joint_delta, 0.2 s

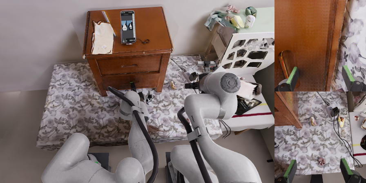R joints -2 -63 -4 -160 -3 126 -3, 353 -349 413, 49 -2 -87, 1 -100 3, 91. L joints 60 -75 -105 -141 25 186 -23, 517 13 127, 89 21 -40, -39 -9 -91, 91. Camera -104 -31 1187, 48 1 -87, -1 -100 -1

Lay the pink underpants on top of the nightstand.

R521546567516531494577500 L467494470483488489478500
